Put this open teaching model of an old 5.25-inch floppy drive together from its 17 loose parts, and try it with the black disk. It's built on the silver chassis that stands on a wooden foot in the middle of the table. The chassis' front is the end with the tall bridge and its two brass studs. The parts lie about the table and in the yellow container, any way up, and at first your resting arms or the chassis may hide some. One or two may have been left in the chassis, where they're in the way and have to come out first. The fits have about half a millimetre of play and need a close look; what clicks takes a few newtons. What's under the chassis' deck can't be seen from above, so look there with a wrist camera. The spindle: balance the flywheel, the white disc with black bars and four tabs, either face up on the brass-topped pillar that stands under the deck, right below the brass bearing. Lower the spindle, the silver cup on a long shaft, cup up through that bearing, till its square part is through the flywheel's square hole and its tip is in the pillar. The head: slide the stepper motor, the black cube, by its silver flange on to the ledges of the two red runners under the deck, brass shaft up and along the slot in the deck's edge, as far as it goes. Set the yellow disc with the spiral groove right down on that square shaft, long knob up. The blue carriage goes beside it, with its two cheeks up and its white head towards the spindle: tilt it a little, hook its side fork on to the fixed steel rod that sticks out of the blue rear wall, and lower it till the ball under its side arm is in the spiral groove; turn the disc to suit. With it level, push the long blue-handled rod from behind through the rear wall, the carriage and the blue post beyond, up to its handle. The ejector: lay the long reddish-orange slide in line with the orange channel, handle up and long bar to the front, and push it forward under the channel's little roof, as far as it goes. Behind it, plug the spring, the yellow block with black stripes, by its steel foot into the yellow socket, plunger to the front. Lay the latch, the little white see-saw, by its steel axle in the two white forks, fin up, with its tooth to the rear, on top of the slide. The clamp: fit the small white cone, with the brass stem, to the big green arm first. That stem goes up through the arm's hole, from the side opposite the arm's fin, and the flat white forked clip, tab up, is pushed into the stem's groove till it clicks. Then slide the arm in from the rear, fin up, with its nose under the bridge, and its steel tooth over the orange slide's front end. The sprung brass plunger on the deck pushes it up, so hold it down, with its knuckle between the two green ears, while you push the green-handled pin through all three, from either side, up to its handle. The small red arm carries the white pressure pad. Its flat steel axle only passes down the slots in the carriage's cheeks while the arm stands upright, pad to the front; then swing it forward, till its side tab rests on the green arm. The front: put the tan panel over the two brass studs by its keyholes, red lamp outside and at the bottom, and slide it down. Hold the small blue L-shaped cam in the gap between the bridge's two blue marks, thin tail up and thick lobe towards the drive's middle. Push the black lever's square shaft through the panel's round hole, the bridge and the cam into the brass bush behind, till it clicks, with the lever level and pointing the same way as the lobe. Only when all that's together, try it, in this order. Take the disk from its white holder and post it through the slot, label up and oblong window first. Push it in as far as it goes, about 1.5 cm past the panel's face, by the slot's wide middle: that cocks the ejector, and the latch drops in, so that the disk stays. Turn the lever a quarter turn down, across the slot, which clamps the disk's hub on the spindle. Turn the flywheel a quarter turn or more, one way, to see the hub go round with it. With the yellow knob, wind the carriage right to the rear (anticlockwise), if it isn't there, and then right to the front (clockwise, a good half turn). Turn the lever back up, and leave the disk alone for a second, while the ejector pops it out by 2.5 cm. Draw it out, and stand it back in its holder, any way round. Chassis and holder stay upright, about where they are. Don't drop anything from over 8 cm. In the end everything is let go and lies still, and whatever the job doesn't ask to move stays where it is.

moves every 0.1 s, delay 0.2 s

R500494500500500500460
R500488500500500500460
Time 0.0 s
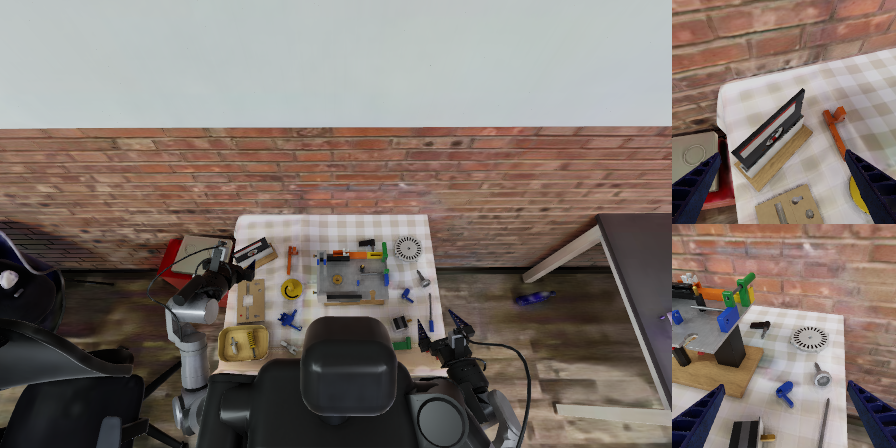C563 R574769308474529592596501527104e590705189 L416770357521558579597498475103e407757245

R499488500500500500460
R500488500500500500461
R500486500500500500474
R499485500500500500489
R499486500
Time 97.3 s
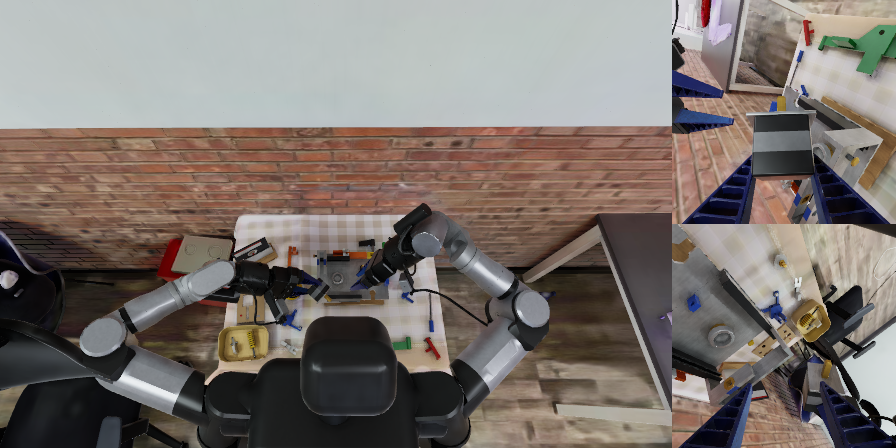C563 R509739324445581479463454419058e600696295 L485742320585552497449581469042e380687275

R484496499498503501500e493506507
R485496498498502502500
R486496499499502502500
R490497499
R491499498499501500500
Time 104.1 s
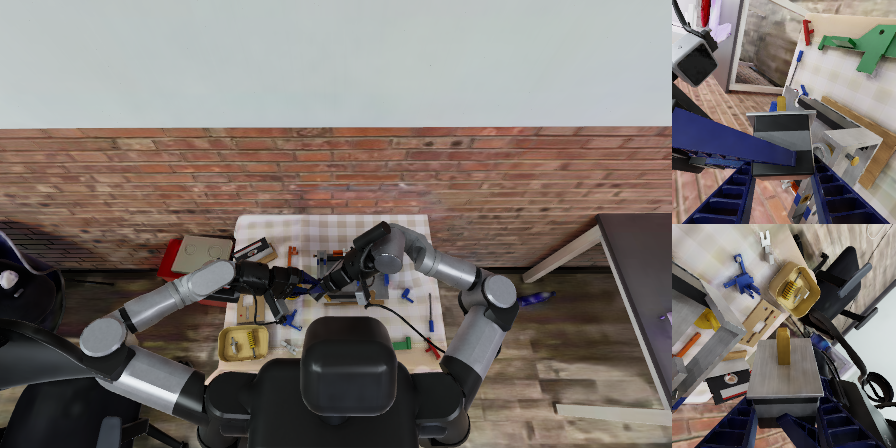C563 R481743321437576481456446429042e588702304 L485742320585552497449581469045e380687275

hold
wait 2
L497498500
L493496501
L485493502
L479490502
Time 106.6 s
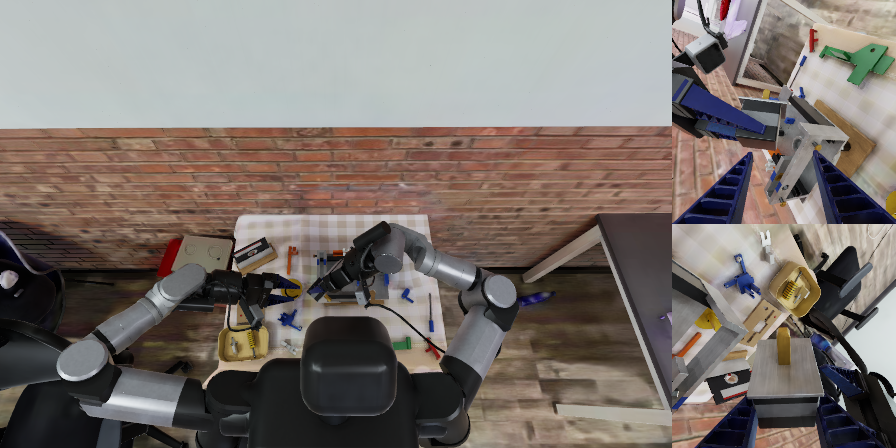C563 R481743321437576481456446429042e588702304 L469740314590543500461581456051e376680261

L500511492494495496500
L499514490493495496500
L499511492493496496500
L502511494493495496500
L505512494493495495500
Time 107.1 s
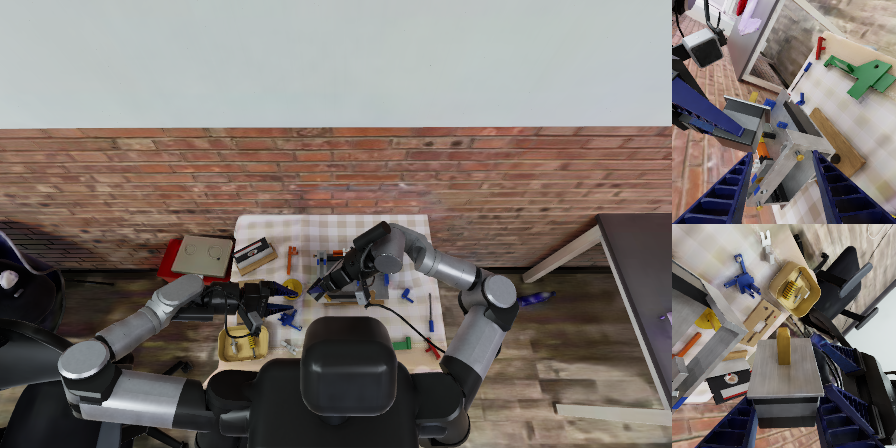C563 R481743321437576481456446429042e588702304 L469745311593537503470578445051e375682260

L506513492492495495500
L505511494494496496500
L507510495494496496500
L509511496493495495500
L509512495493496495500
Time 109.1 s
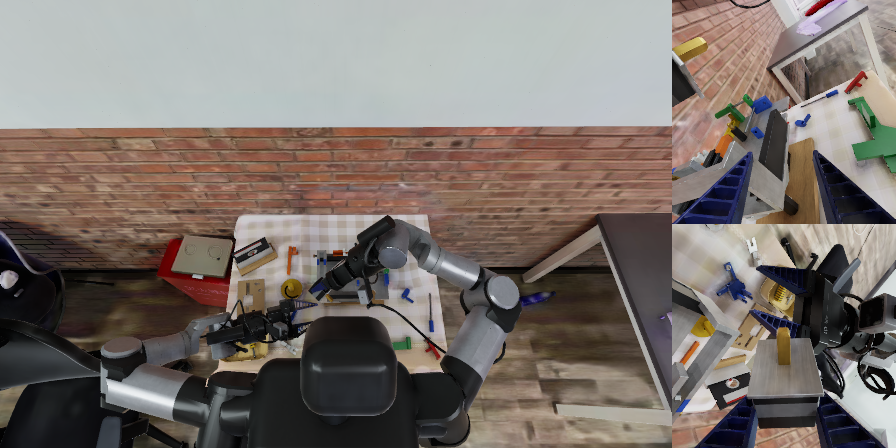C563 R484738320436573476452438438042e589700304 L486765307596512524514552416051e376710263

R507494501495504500490 L508508500495496497500
R508496498494504500490 L508508499495496497500
R510496496492505500490 L510509499495496496500
R511495496492505500490 L510511498494496496500
R510495495492504500490 L510511498494495496500
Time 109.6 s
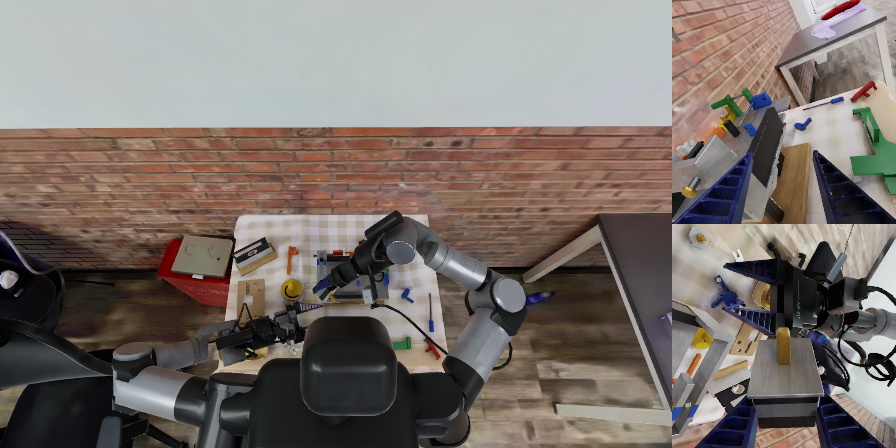C563 R487735319434570473448431450042e592699302 L491769307595508530524542412051e378719261

R507497496495503500490 L506507499496497497500
R509499496495503500490 L505507498496497497500
R511499493493504500490 L507510497494496496500
R513500492492505500490 L508512496493495495500
R512499491492505500490 L507511497494495496500
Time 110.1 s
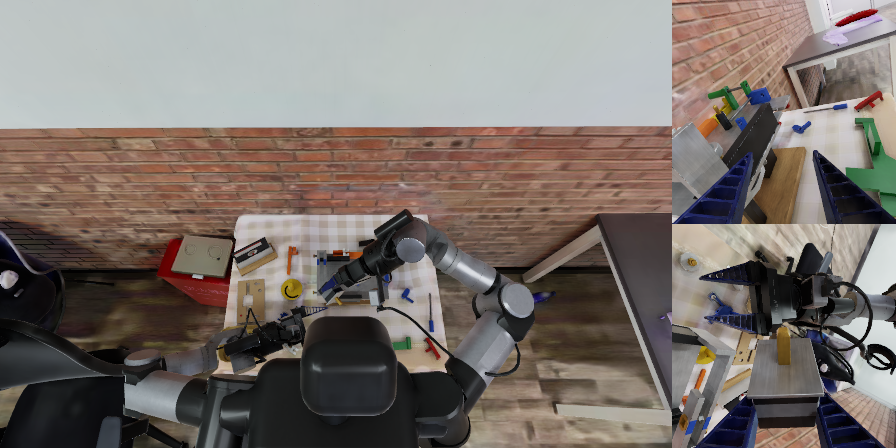C563 R492733316432566469445425463042e596699298 L495774306593504536533532411051e381728258

R511501492492505500490 L504506498496497497500
R511502491492504501490 L502502500
R512503491492505500490
R512502492493505500490
R509501493495503500490
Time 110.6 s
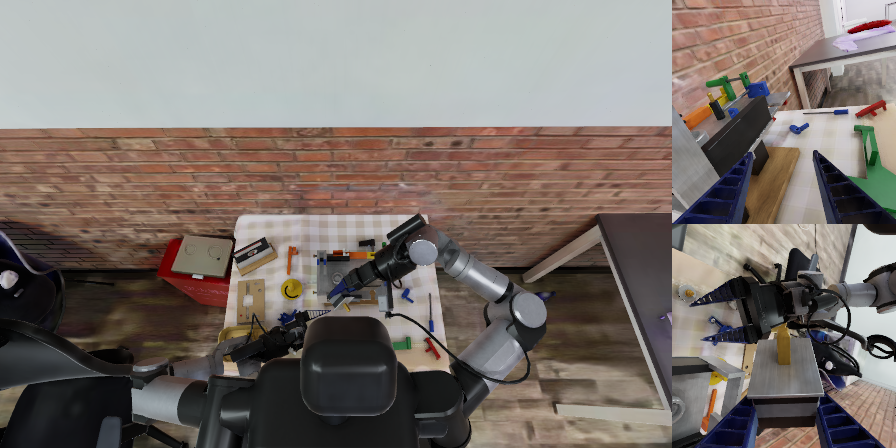C563 R498733312429561465442421479042e602699293 L496777306592502540538525411051e383733255

R509503493494503500490
R510504492494504500490
R510505492494504500490
R509504492494503500490
R508504493495503500490
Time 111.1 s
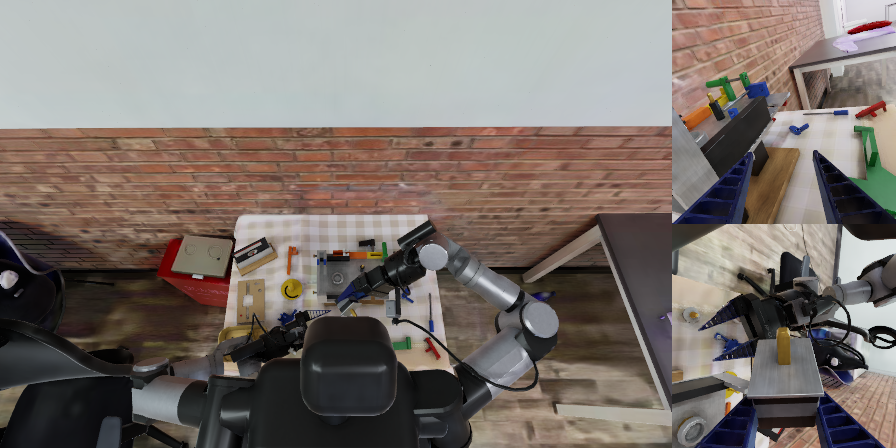C563 R503734308426557464442419491042e607699287 L496776306592502540538525411051e383733255

R507503494495503500490
R505502496497502500490
R505503496498502500490
R505503495497502500490
R505503495497501500490e503505494
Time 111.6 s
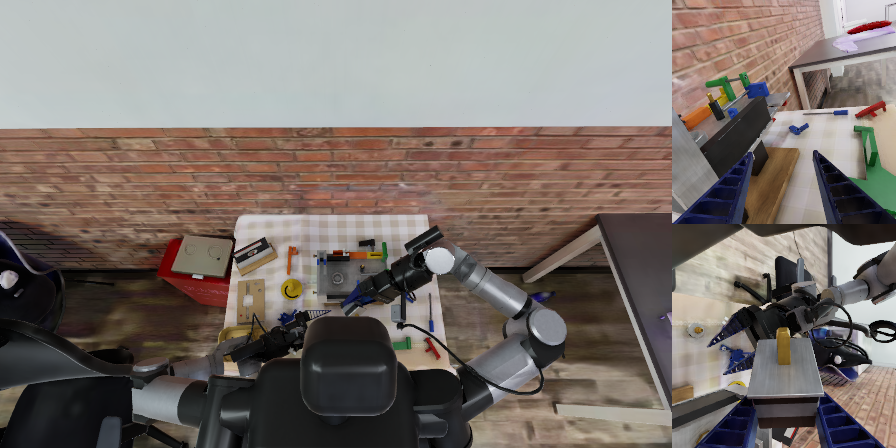C563 R506736305425555463442419499042e609699283 L497777306592502540538525411051e383733255

R505503496497501500490e503505495
R504503496497501500490
R504502496497501500490
R504502496498501500490
R504503496498502500490
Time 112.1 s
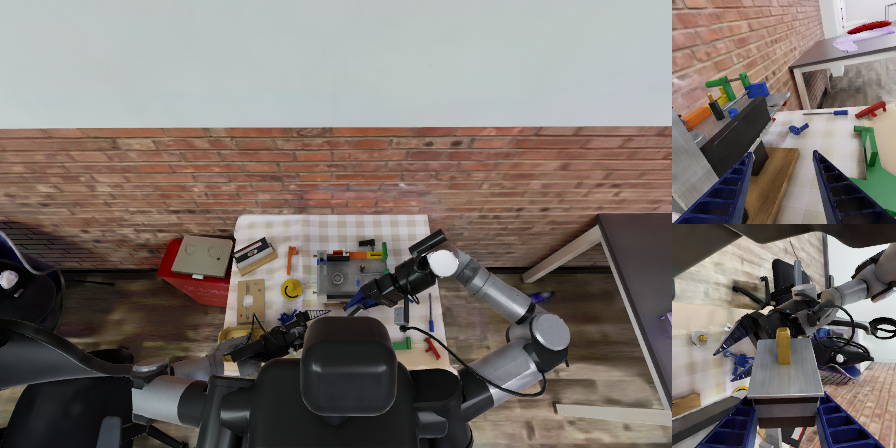C563 R508737303424553462442419504042e611699281 L497777306592502540538525411051e383733255

R504502497498502500490
R504502497498501500490
R504502497497501500490
R504503496497501500490
R504503496
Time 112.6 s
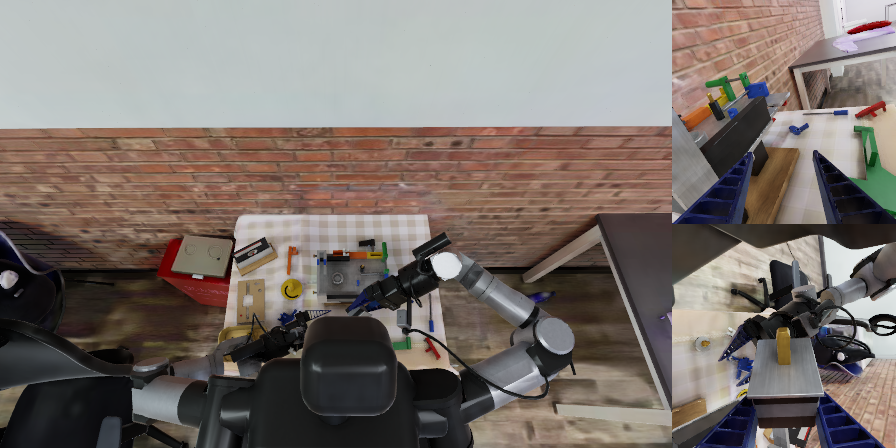C563 R510738302423551462442419509042e612699278 L497777306592502540538525411051e383733255

R504503496498501500490
R503502497
R502501499
hold
hold
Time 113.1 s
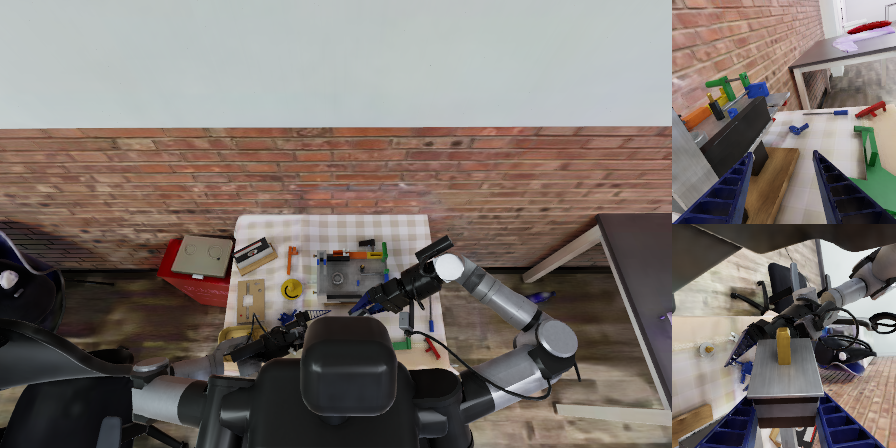C563 R511739301422550462442419511042e614698276 L497777306592502540538525411051e383733255

hold
R505503496497502500490
R509507493494504500490
R509508491493504500490
R509508491494503500490
R509508491494503500490
R507507493495503500490
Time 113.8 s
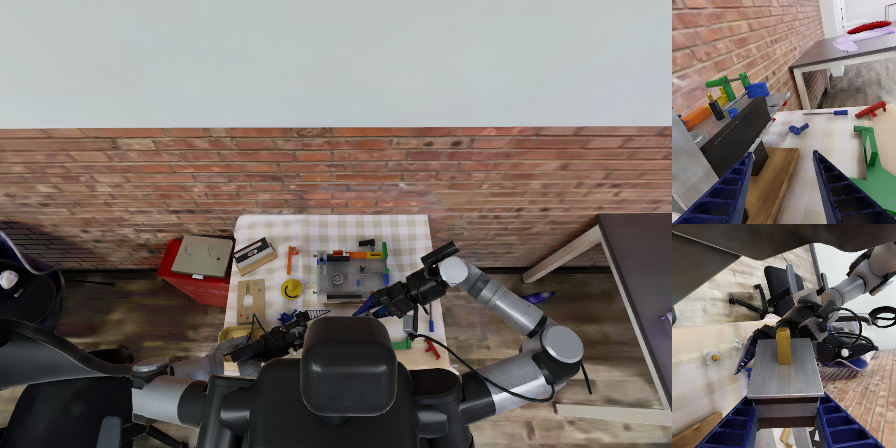C563 R515741298420547462443421521042e615697272 L497777306592502540538525411051e383733255

R507508493495503500490
R508509492494504500490
R509510492493504500490
R509509492494503500490
R509509493494503500490
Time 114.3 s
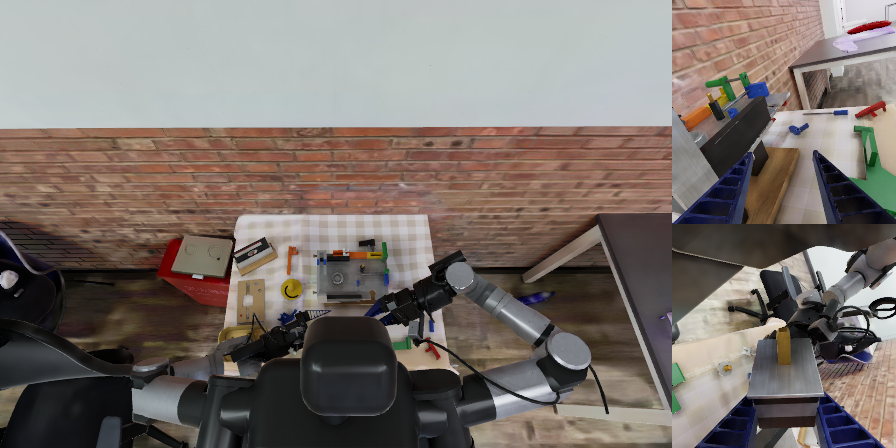C563 R519745294418543463445423532042e617695267 L497777306592502540538525411051e383733255

R508508494494503500490
R508509494494504500490
R509510494494504500490
R509512494494504500490
R509511494494504500490
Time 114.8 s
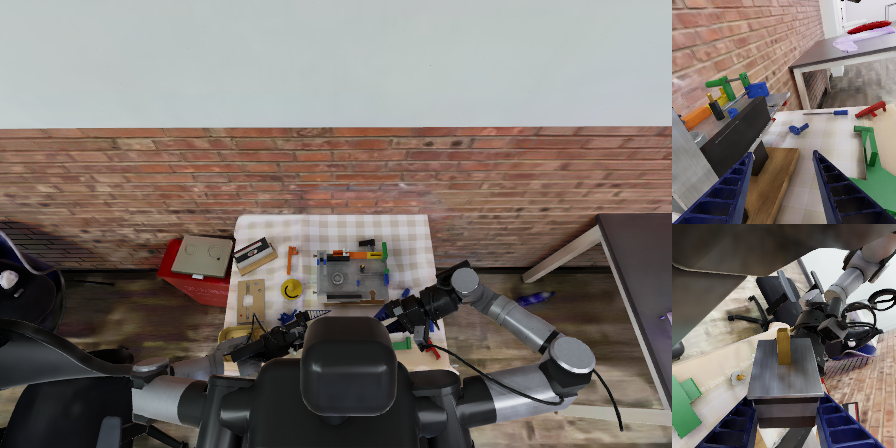C563 R523749291415539463448427543042e618694264 L497777306592502540538525411051e383733255

R509511494493504499490
R507509495495503499490
R507509495495503500490
R508511496493504500490
R508512495493504500490
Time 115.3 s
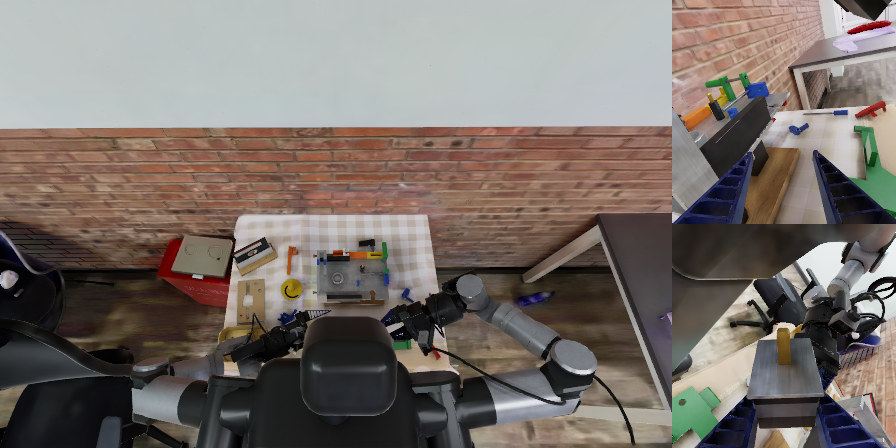C563 R527754289413536465450431553042e619694261 L497777306592502540538525411051e383733255

R507512495493504501490
R507512495493504501490
R505508496495503500490
R505508497495503500490
R506511497494504500490
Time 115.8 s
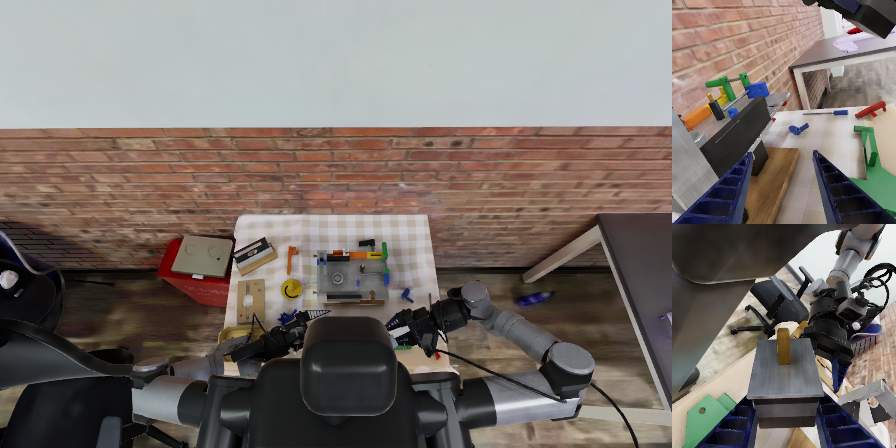C563 R530760287411532467454437563042e619696260 L497777306592502540538525411051e383733255

R506514497493504500490
R506513497493504500490
R506512497493504500490
R505512498493505501490
R504513500492505501490
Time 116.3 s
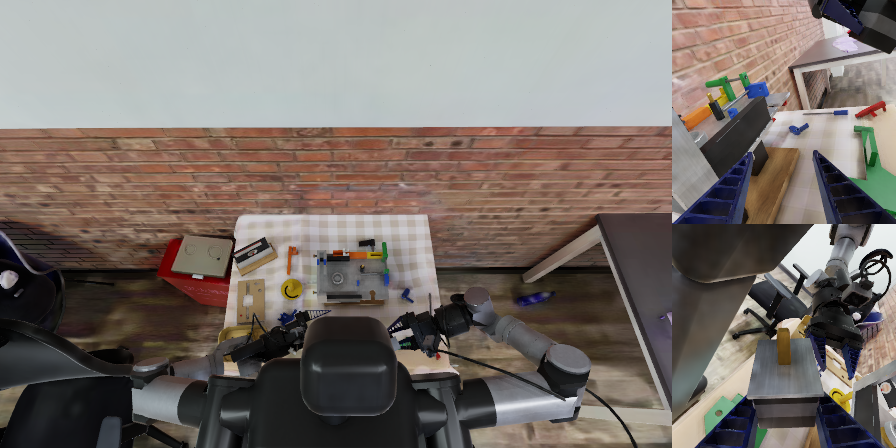C563 R533765286409529470459445573042e619700259 L497777306592502540538525411051e383733255

R505514500492505500490
R505514500493505500490
R503511499494503500490
R502510501494503501490
R502512504493504501490
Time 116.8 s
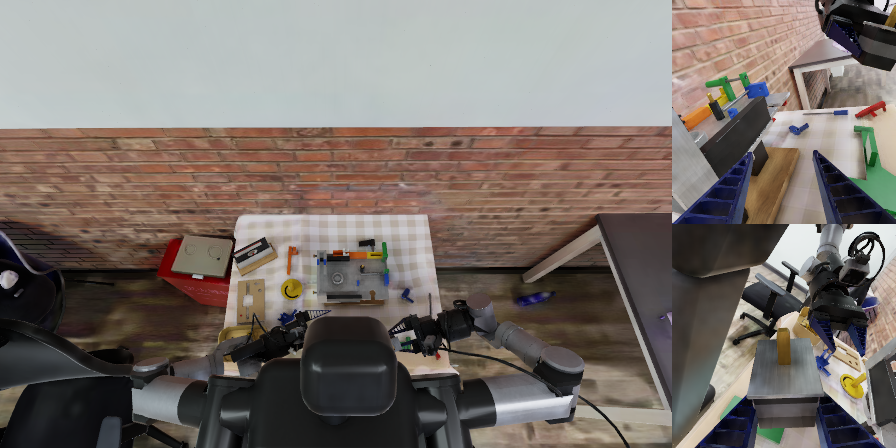C563 R535772286406525475466455582042e619705258 L497777306592502540538525411051e383733255

R502514505492505500490
R501513505492505500490e497516496
R501509503495504500490e498513496
R500508505496504501490
R499510509494504501490
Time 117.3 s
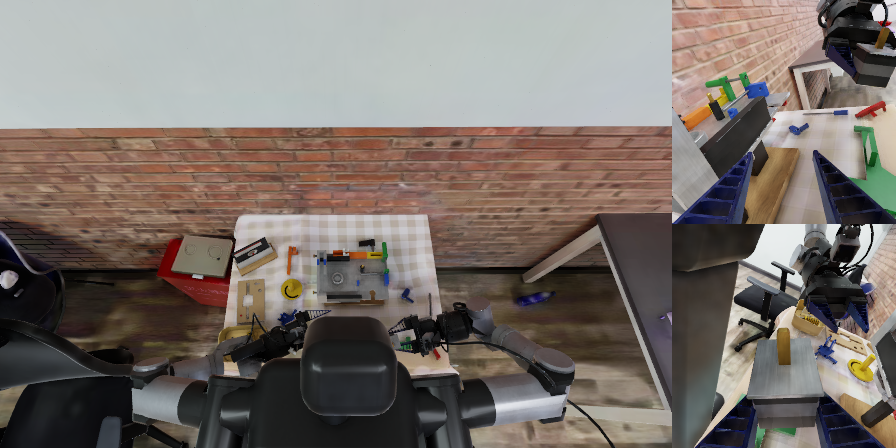C563 R536778288405522480473465590042e618712258 L497777306592502540538525411051e383733255

R498511509493504500490
R498511509493505500490
R498510508494504500490
R497509509495503500490
R496507512495504500490
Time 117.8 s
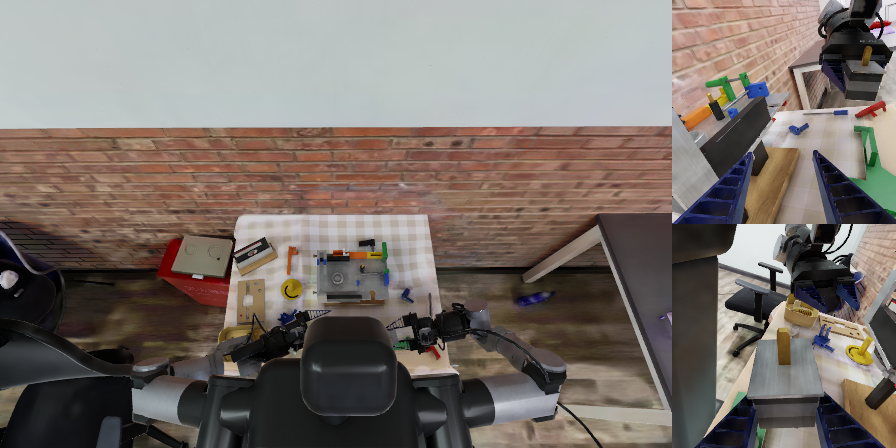C563 R535783293403520485480476595042e616717259 L497777306592502540538525411051e383733255

R496507512495504501490
R496508512495504501490
R495507511495503500490
R495507511495503500490
R495506512496503500490e494512501
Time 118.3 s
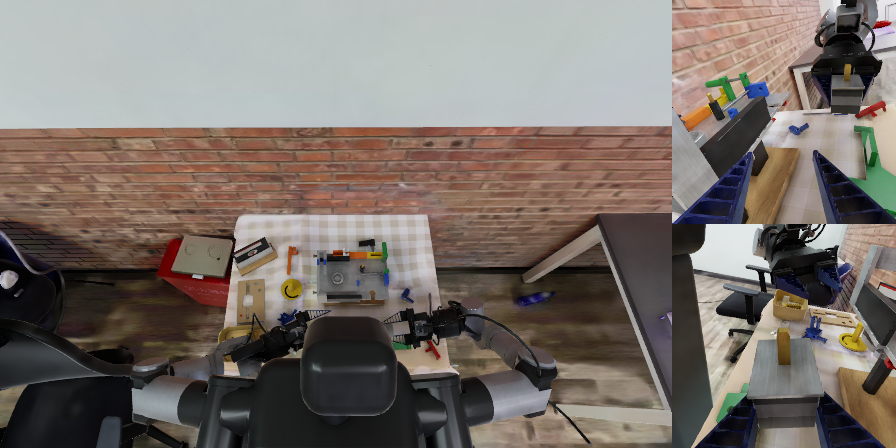C563 R533787299402518490487485598042e614722261 L497777306592502540538525411051e383733255

R495506512496503500490e494511501
R494504513496504501490
R494504512496503500490
R495504511497502500490
R496504510497502500490
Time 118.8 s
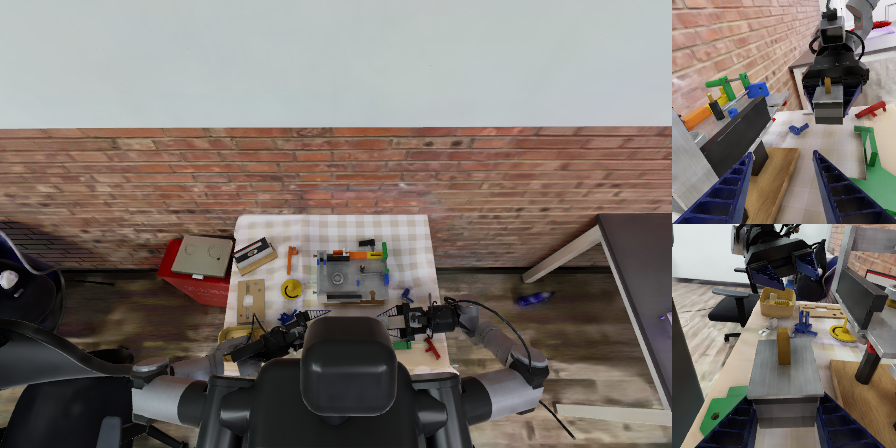C563 R530789305402517494493492599042e611727263 L497777306592502540538525411051e383733255

R495504509497502500490
R496502507498502500490
R497501506
R497502506498501500490
R496502506
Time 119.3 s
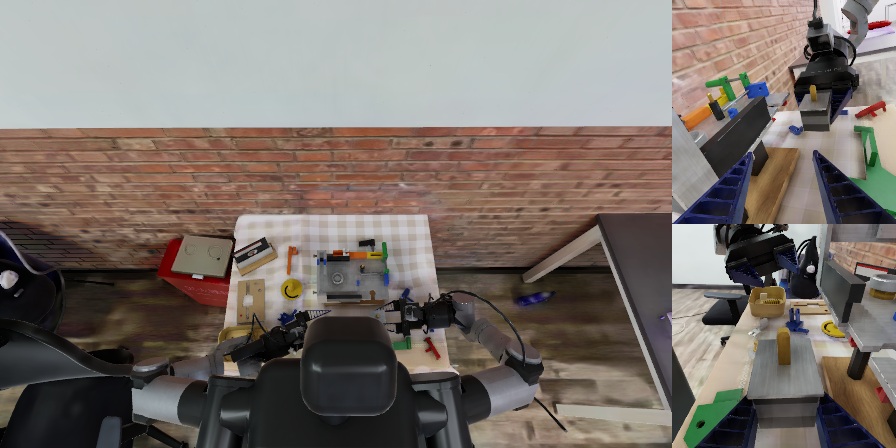C563 R528791309402517497496496600042e609729265 L497777306592502540538525411051e383733255

R497501506498501500490
R497501505
R497501505
R497501504499501500490
R498501504
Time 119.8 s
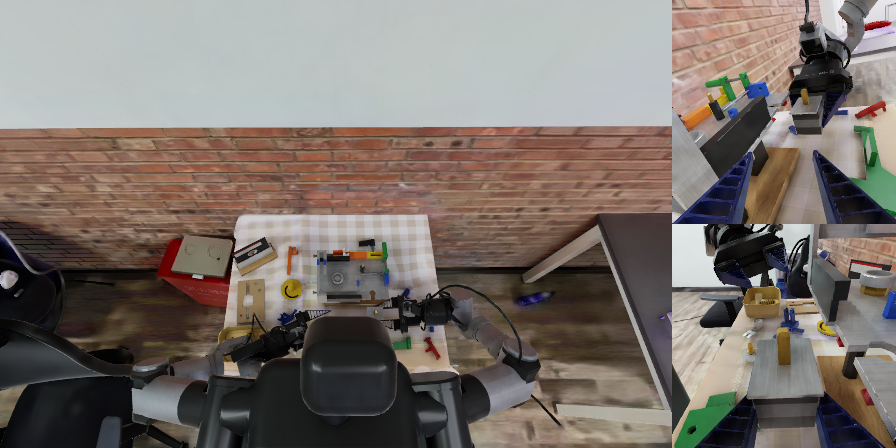C563 R527791312402517498498499600042e608730266 L497777306592502540538525411051e383733255

R497501504499501501490
R498501505
R499500504e498498508
R500500504e499497508
R501501504
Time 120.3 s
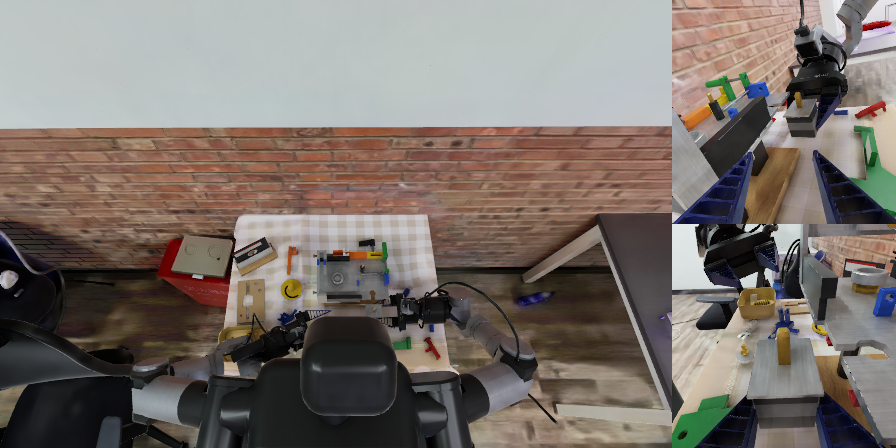C563 R525791314401516500500500600042e607731268 L497777306592502540538525411051e383733255

R500500505
R499499504
hold
hold
hold
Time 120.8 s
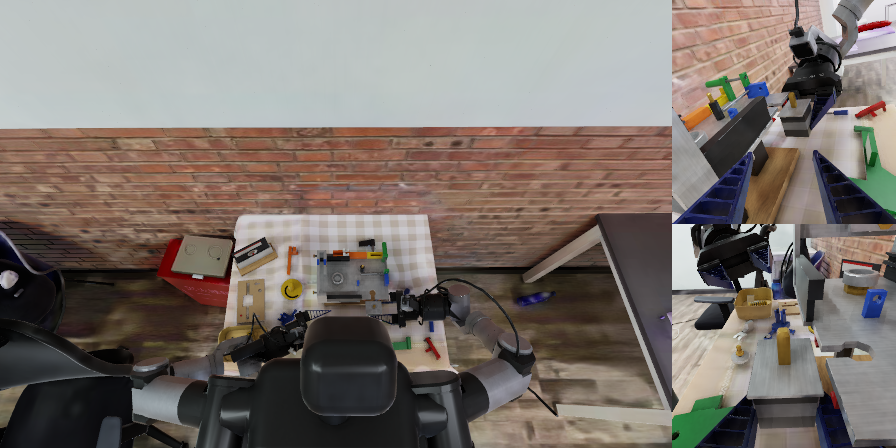C563 R526792317401517500500500600042e606730270 L497777306592502540538525411051e383733255

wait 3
R499500501499499499506
R499500502
R500500503
R500501502
R500500502
R500500503
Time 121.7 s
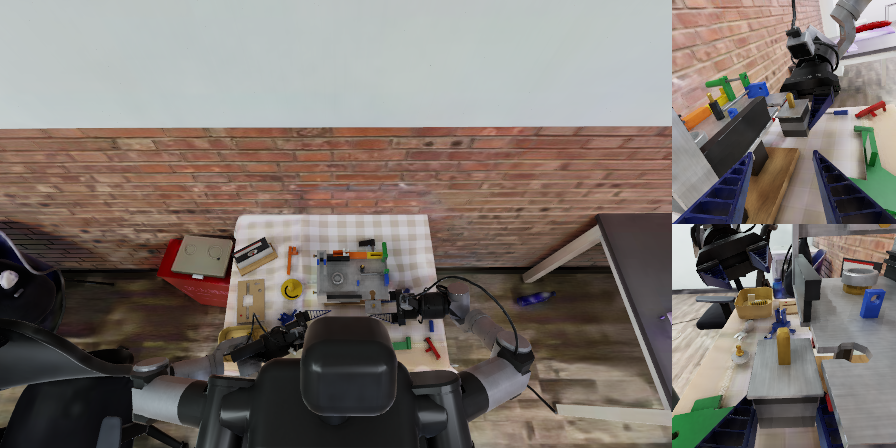C563 R526792317402518499499501600042e606730271 L497777306592502540538525411051e383733255

R500500503
R499500503
R500500503
R500500503
hold
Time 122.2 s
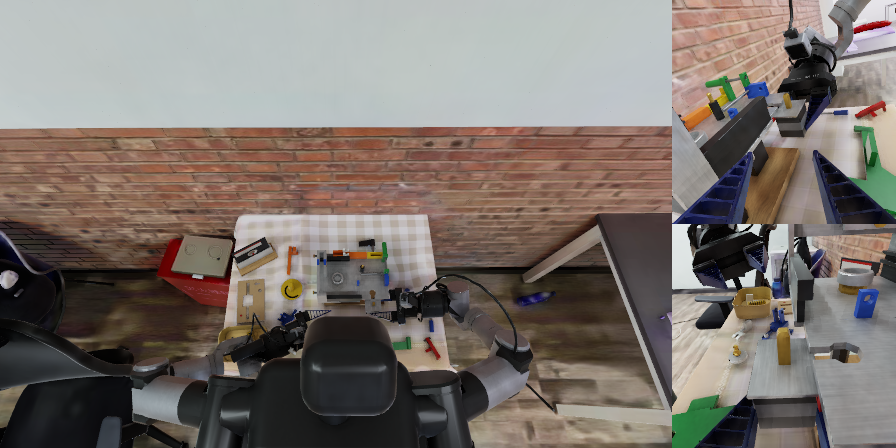C563 R526792319402518499499501600042e605730272 L497777306592502540538525411051e383733255

hold
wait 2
R500500504500500500508
R500500507
R500500508
R500500505
